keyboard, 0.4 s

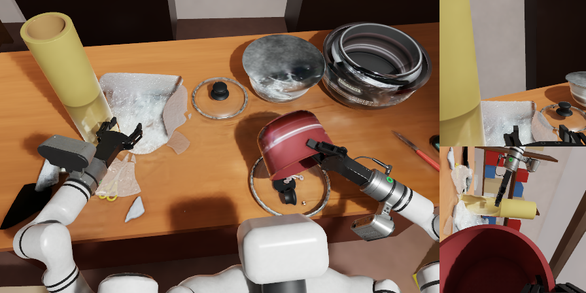R 198 586 393, -84 -19 50, 10 -97 -20, 12. L -232 633 483, 23 25 94, 97 4 -25, 62. Camera 816, 0 83 55, 100 0 0

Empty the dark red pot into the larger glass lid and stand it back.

R> a13 r30 w33 k15 l6 x12
